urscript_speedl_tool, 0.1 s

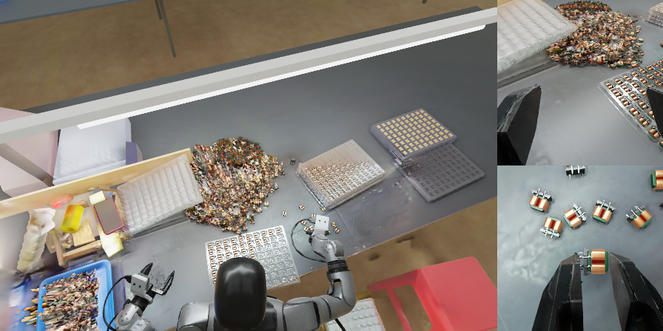R 264 1081 410, 14 84 52, 97 -1 -24, 20. L -298 952 243, 34 25 91, 94 -9 -33, 80. Camera 1133, -1 82 57, 100 1 0

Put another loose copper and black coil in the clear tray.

speedl(in_tool([-0.014, -0.144, -0.018, 0.18, -0.02, -0.26]), a=5) # right
rq_move(255) # right
speedl(in_tool([0.000, 0.000, 0.000, 0.00, 0.00, 0.00]), a=5) # left
rq_move(0) # left
